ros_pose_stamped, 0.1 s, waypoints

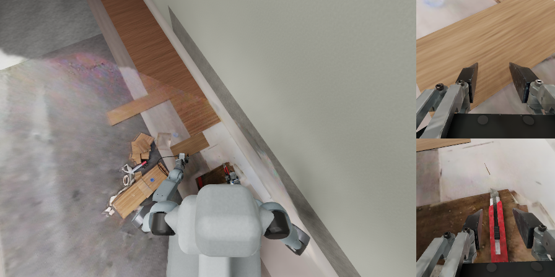R 291 -115 85, 68 23 -70, 32 -95 1, 41. L 447 242 40, 73 -10 -67, -10 -99 4, 41. Camera 67 48 1481, 34 0 -94, 1 -100 0
right_pose: {position: {x: 0.2908, y: -0.1153, z: 0.0850}, orientation: {x: -0.908, y: -0.152, z: -0.385, w: 0.061}}
right_gripper: {position: 0.0406}
left_pose: {position: {x: 0.4472, y: 0.2417, z: 0.0396}, orientation: {x: 0.914, y: -0.036, z: 0.401, w: 0.038}}
left_gripper: {position: 0.0406}

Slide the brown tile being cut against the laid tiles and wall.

right_pose: {position: {x: 0.2912, y: -0.1161, z: 0.0849}, orientation: {x: -0.909, y: -0.149, z: -0.384, w: 0.063}}
right_gripper: {position: 0.0417}
left_pose: {position: {x: 0.4164, y: 0.3013, z: 0.0396}, orientation: {x: 0.908, y: 0.139, z: 0.394, w: -0.002}}
left_gripper: {position: 0.0401}
